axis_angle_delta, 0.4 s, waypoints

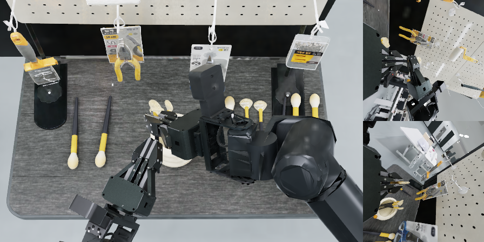R 490 57 291, 43 72 -55, 62 -68 -39, 7. L 450 61 256, 91 -38 19, -42 -85 30, 7. Camera 132 -9 1143, 39 2 -92, 5 -100 0

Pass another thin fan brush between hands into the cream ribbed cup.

right position: 0.5 -0.2 -0.1; rotation: -0.21 -0.77 -0.61 4.0; gripper: 0.0
left position: -2.3 1.8 -0.2; rotation: 0.77 0.51 -0.37 0.6; gripper: 2.6
